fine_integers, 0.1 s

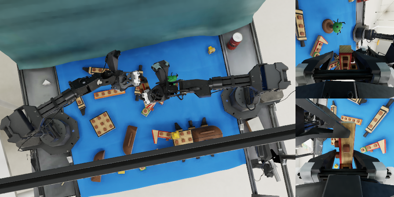R 55 12 247, 12 64 -76, 29 -75 -59, 42. L 119 28 263, 0 -76 -65, -11 -65 75, 53. Camera -193 47 1399, 20 -3 -98, -18 -98 0
5532,1246,24666,-24317,-3032,-2781,4180,11936,2758,26265,22772,-1283,525,5342

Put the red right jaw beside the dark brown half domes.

5568,1318,25689,-24072,-3009,-2873,0,11907,1912,26196,22615,-1420,578,5462
